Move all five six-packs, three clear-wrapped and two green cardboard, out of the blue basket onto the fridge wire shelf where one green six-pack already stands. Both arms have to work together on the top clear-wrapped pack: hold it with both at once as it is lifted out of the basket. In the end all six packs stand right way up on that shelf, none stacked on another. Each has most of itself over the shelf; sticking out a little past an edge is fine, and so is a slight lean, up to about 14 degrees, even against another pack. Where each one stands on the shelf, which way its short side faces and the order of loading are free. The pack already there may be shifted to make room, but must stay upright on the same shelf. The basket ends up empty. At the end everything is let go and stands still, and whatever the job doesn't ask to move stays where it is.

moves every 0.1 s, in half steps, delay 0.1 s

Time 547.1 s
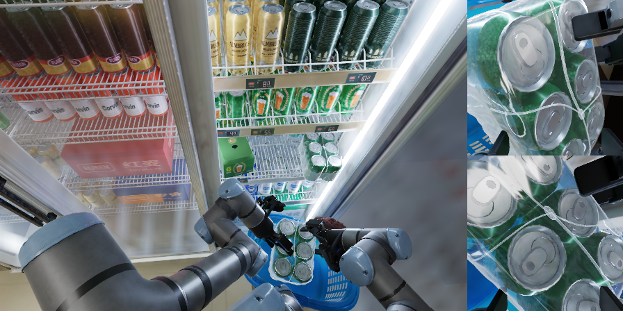C553 R565719321450582529452446569088 L546717310559571462552431450088

R488474509503500501500 L504464505
R487470511 L503460507499494498500
R488466513 L503458509501494497500
R486464514504500500500 L502456512501492497500
R486464514 L502456512501492497500
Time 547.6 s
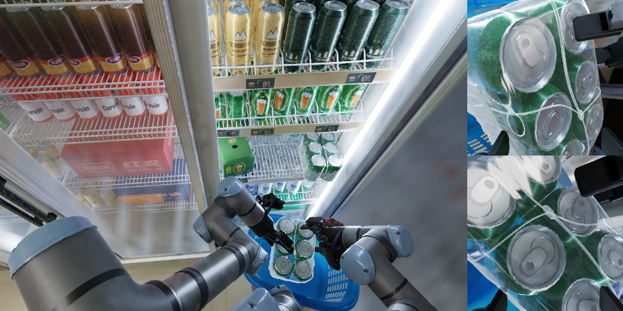C553 R565716322451582530452446569088 L545714311559572463553431452088

R486468514504500500500 L504460511501494497500
R487472511 L503464509501494497500
R488480509 L505472507
R489486506 L506478504
R491492503 L505482502
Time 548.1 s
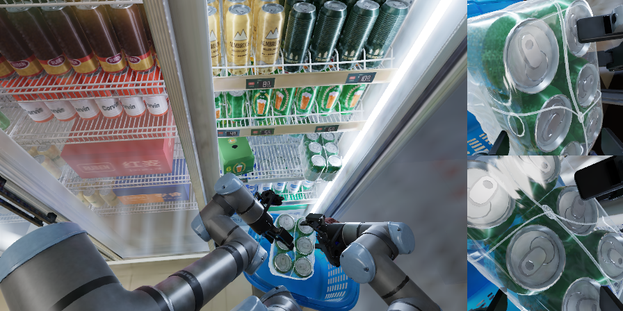C553 R564712323451582531451445568088 L545710312560572466556431453088

R493494503 L507484502
R493496503 L506486500
R493496503 L506486500
R492498501 L506488500
R492498501 L506488500
R491494503503500501500 L505484502
R491488505 L506480504501498497500
R489480511504498500500 L505472509
R488474515506498500500 L505464513501494497500
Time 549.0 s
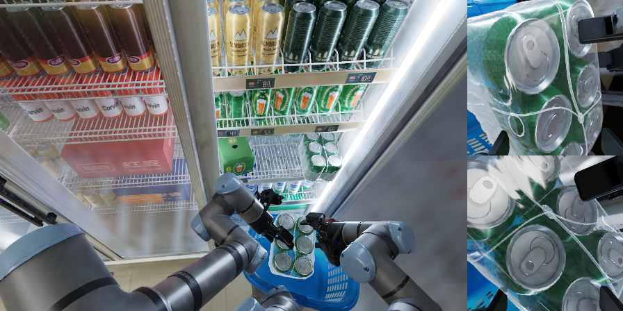C553 R564711324452582531451445568088 L545709313561572466556431454088

R488468519506498500500 L504460518503492497500
R487466522506498500500 L503458520503492497500
R488464524506498500500 L503456520504490499500
R488464524506500500500 L504456522506490498500
R487468522 L503460520506492498500
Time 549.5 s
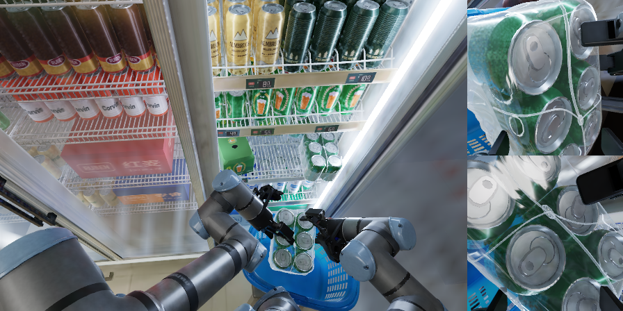C553 R563707326453581533449444566088 L545705315562573469558432456088

R489472521 L504466518506492498500
R488480515 L505472513503496497500
R492486512 L505478509
R492490507 L506482504
R493494505 L505484502
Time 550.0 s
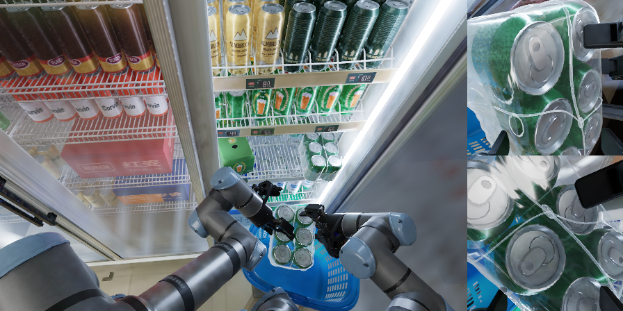C553 R563703329453581535449443565088 L544702318562573473560433457088

R493496503 L506486500
R493496503 L506486500
R493498503 L506488500
R493498503 L506488500
R491494505503498501500 L505484502503498497500
R493490509 L506480504
R491484516 L506474511505494496500
R491478521504500499500 L506470517507494495500
R491474527 L506468521507492497500
